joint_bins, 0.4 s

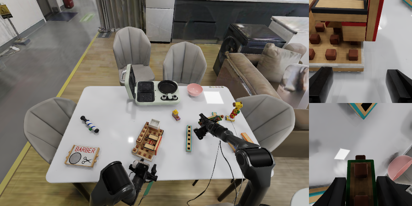R joints 2 109 -66 -57 7 -63, 498 -275 87, 73 -5 -68, 60 54 60, 31. L joints -60 110 -14 -32 -65 -2, 259 85 29, 81 -37 -45, -41 -91 1, 59. Camera -74 79 875, 69 -4 -73, -3 -100 2

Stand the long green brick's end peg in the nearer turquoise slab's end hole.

146 134 113 139 151 70 52 127 129 128 127 127 127 180
